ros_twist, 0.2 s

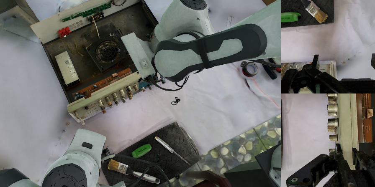R 470 -37 129, -1 40 -91, 100 2 0, 19. L 282 216 201, 21 1 -98, -2 100 0, 88. Camera 168 108 974, 28 -14 -95, -43 -90 0

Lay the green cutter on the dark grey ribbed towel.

right_twist: {linear: {x: -0.012, y: 0.001, z: 0.023}, angular: {x: -0.04, y: 0.00, z: 0.00}}
right_gripper: {position: 0.056}
left_twist: {linear: {x: 0.000, y: 0.000, z: 0.000}, angular: {x: 0.00, y: 0.00, z: 0.00}}
left_gripper: {position: 0.088}
